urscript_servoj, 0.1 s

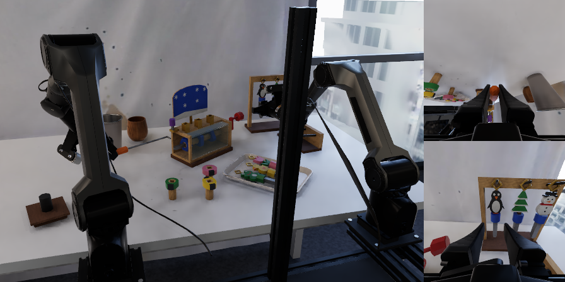R joints -2 135 -79 3 -46 -2, 622 -249 127, 99 4 -10, 4 -100 1, 39. L joints 16 105 -61 -49 48 -71, 378 308 93, 35 -44 -83, 84 54 7, 18. Camera -578 232 528, 90 -20 -40, -22 -98 0
servoj([-0.0371, 2.3546, -1.3731, 0.0609, -0.8006, -0.0415]) # right
rq_move(156) # right
servoj([0.2842, 1.8365, -1.0600, -0.8499, 0.8463, -1.2326]) # left
rq_move(210) # left

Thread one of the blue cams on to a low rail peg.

rq_move(155) # right
servoj([0.2781, 1.8581, -1.0645, -0.8544, 0.8873, -1.2506]) # left
rq_move(255) # left
